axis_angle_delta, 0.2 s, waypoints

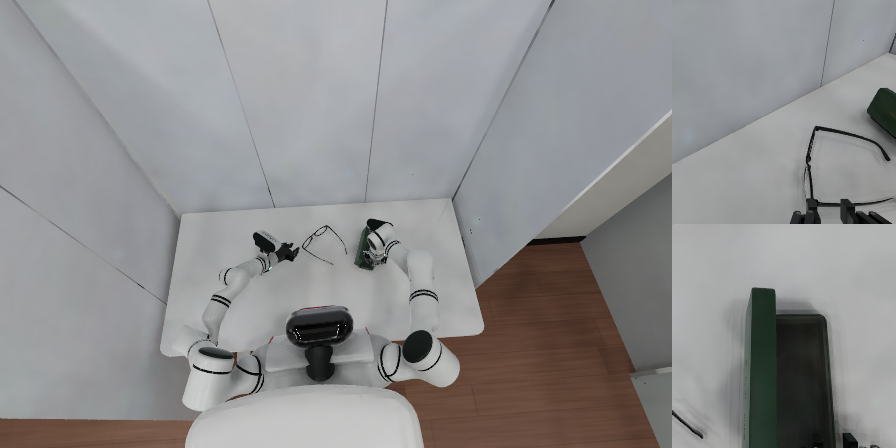R 444 -219 21, 16 -5 -98, -32 -95 0, 21. L 483 100 118, 57 -50 -66, -66 -75 0, 25. Camera -107 -34 1363, 48 -3 -88, -7 -100 -1

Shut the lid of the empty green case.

right position: 0.3 0.8 5.5; rotation: 0.07 1.00 0.01 0.4; gripper: 2.2
left position: 0.0 0.0 0.0; rotation: 0.75 -0.62 -0.24 0.3; gripper: 2.6
